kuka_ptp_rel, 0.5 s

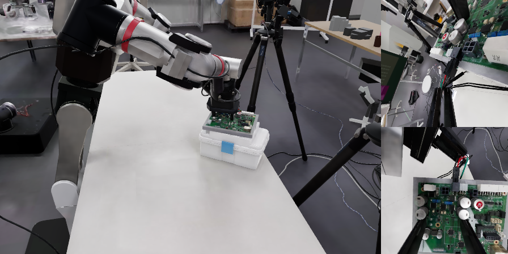R joints -78 -41 74 -80 107 -53 84, 418 -38 168, 13 28 -95, 90 -44 0, 61. L joints -61 38 -73 -54 13 -19 97, 505 77 146, 56 -69 -46, -70 -10 -71, 3. Camera 124 -1061 749, 14 85 -51, 99 -16 0

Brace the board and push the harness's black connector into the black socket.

R: GRIP(60.4)
L: PTP_REL {A1 -1.75, A2 0.86, A3 -2.39, A4 -0.68, A5 0.02, A6 0.43, A7 -2.27}
L: GRIP(0.0)
